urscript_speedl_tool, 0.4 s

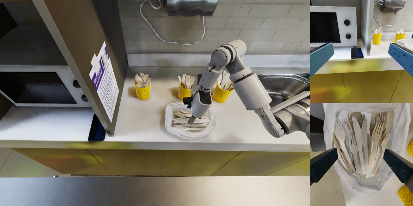R 167 580 391, -11 99 1, 11 0 99, 82. L -282 546 97, 8 -1 100, 100 0 -8, 94. Base. Head 0 52. Camera 681, 0 78 62, 100 0 0

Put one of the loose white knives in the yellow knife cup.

speedl(in_tool([0.010, -0.032, 0.021, 0.01, 0.02, -0.05]), a=5) # right
rq_move(46) # right
speedl(in_tool([0.000, 0.000, 0.000, 0.00, 0.00, 0.00]), a=5) # left
rq_move(0) # left
set_base([0.000, 0.000, 0.000])
set_head([0.00, 0.00])
